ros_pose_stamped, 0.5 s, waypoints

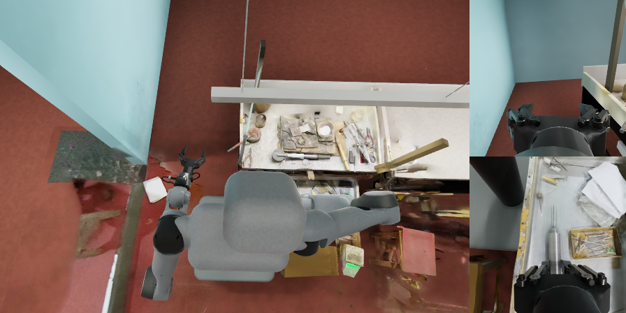R 178 -285 -192, 7 19 -98, 99 8 9, 22. L 417 221 147, 95 -13 -27, -14 -99 -2, 89. Camera -19 17 1312, 32 0 -95, 2 -100 1
right_pose: {position: {x: 0.1777, y: -0.2845, z: -0.1920}, orientation: {x: -0.670, y: -0.735, z: -0.095, w: 0.040}}
right_gripper: {position: 0.0221}
left_pose: {position: {x: 0.4168, y: 0.2205, z: 0.1469}, orientation: {x: 0.794, y: -0.060, z: 0.604, w: 0.036}}
left_gripper: {position: 0.0894}

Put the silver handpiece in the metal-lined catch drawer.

right_pose: {position: {x: 0.1778, y: -0.2849, z: -0.1961}, orientation: {x: -0.670, y: -0.735, z: -0.095, w: 0.039}}
right_gripper: {position: 0.0000}
